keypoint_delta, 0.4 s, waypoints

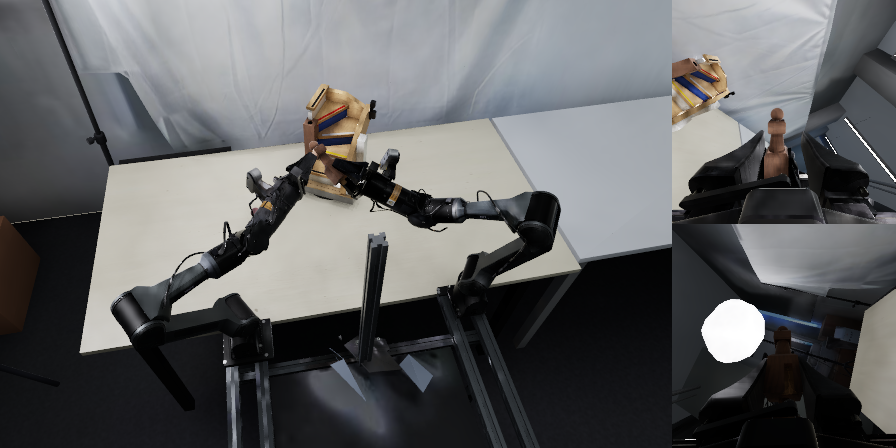R 4 748 766, -89 -32 31, -22 92 33, 36. L -62 726 756, 52 -19 83, 21 -92 -34, 44. Camera 1146, 0 78 63, 100 0 0

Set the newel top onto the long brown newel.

R501497499500507502504483494 L505500502506500497501507500
